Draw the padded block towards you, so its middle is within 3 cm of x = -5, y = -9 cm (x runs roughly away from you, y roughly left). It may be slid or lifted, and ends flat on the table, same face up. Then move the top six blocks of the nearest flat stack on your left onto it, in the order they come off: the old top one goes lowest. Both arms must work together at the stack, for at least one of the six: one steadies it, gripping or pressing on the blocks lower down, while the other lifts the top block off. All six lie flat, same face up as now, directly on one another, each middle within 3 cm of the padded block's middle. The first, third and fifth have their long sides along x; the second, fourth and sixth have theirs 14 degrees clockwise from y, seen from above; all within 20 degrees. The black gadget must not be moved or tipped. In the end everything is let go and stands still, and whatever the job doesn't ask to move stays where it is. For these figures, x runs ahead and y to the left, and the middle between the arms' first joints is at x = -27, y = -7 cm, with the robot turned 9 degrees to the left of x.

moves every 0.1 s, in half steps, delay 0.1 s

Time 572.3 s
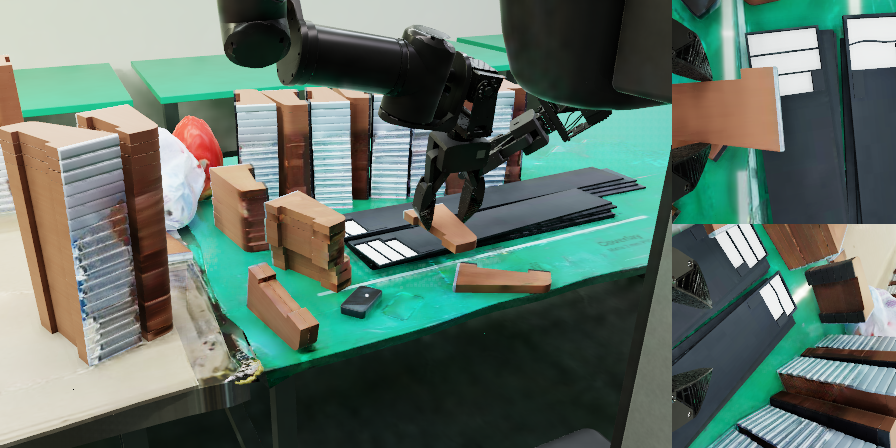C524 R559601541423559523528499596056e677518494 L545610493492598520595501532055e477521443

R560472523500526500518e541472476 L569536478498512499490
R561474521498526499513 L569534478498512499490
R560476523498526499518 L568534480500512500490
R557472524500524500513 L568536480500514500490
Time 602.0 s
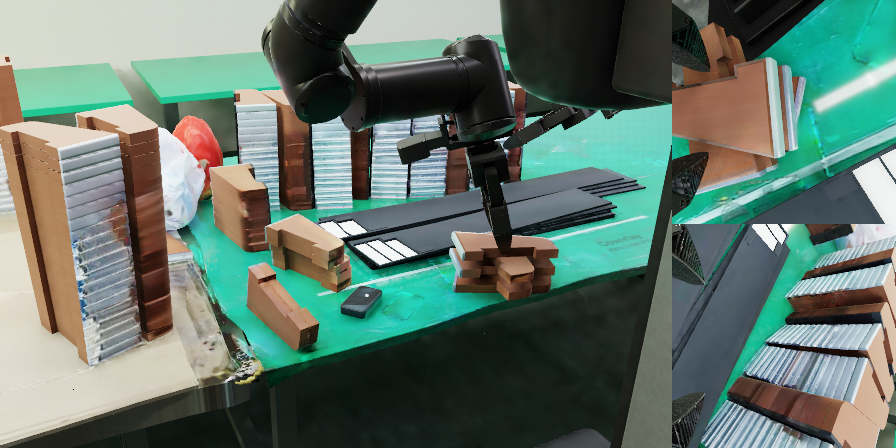C524 R582591550436560548560500580093e690505489 L567614487524597496508502600073e492534437

L472460506503510504500
L445476509502516510500
L426490510503518512500
L426494510503520512500
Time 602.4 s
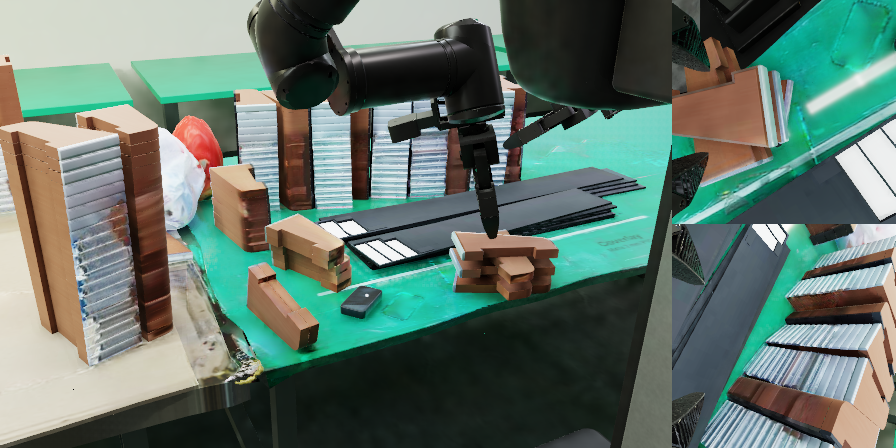C524 R582591550436560548560500580093e690505489 L561609488520598495516501599073e487531439

L422498509503520512500
L424498510503520512500
L423500507503520512500
L424498510505520512500
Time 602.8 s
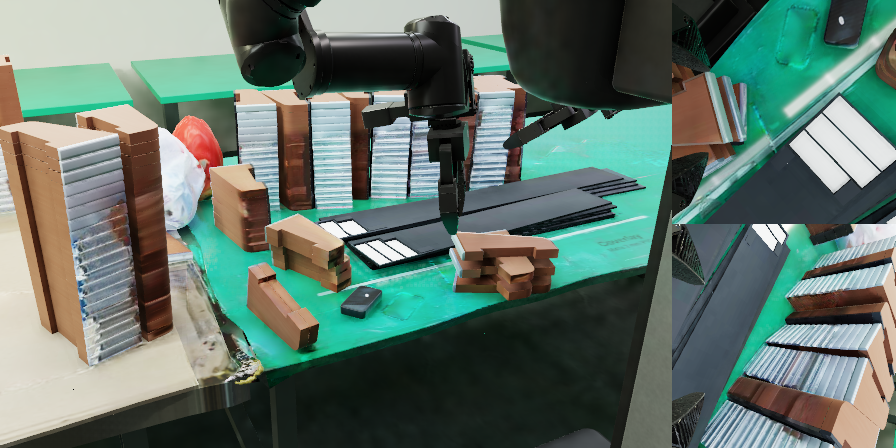C524 R582591550436560548560500580093e690505489 L545608489511599495532501595073e478523439

L420498508505520512500e456454499
L422498509505520513500e460454500
L422498509505520513500
L425500508505520512500
